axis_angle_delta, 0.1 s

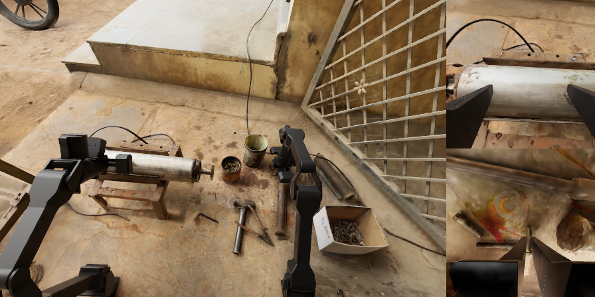R 451 -321 26, -9 8 -99, -99 -9 8, 5. L 346 302 272, 75 -2 -66, -3 -100 0, 86. Camera -68 -68 863, 62 0 -78, 1 -100 1

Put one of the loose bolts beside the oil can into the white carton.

right position: 0.0 -0.1 1.5; rotation: -0.12 -0.83 -0.54 0.2; gripper: 0.0
left position: 0.0 0.0 0.0; rotation: -0.15 -0.54 -0.83 0.1
